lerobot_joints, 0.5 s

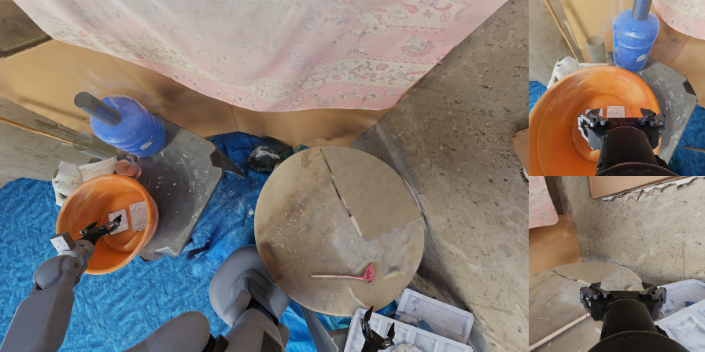R joints -118 68 57 128 33 -10 -9, 378 -370 216, 96 4 -27, 3 -100 -5, 102. L joints 16 68 79 -104 -111 18 12, -47 762 266, 32 46 -83, 82 -58 0, 101. Camera 385 260 1198, 13 11 -98, 63 -77 -1
{"right_j1.pos": -117.8, "right_j2.pos": 67.8, "right_j3.pos": 56.9, "right_j4.pos": 128.2, "right_j5.pos": 33.3, "right_j6.pos": -10.5, "right_j7.pos": -9.4, "right_grip.pos": 100, "left_j1.pos": 15.8, "left_j2.pos": 67.7, "left_j3.pos": 79.3, "left_j4.pos": -103.9, "left_j5.pos": -111.0, "left_j6.pos": 18.1, "left_j7.pos": 11.6, "left_grip.pos": 100}

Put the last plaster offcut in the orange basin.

{"done": true}
